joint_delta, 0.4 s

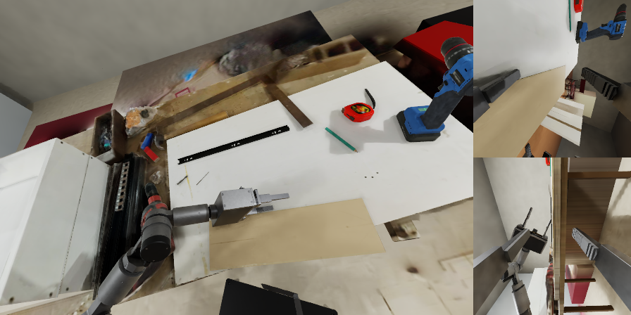R joints 75 -84 -143 -67 44 -53 50, 219 -63 27, 95 32 0, 0 1 -100, 65. L joints -91 -94 127 -108 -27 57 -56, 439 11 73, 39 -79 -48, 17 -45 88, 92. Camera 297 -35 606, 43 31 -85, 21 -95 -23

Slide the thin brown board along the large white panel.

R500500500500500500500499 L513502509483504523484501
